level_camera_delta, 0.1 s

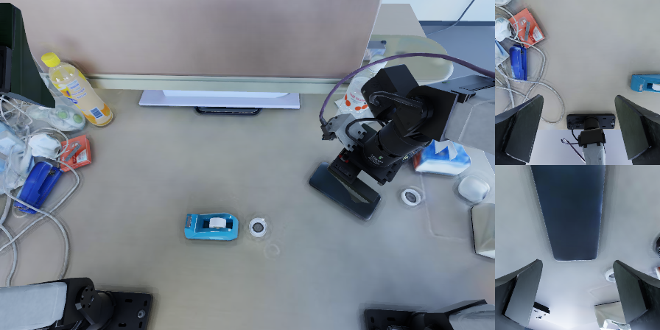R 246 470 206, -11 99 10, 66 -1 75, 87. L -336 235 241, 4 88 47, 100 0 -7, 87. Camera 545, -2 88 47, 100 2 0

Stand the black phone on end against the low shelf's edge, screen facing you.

R494521501500493502500
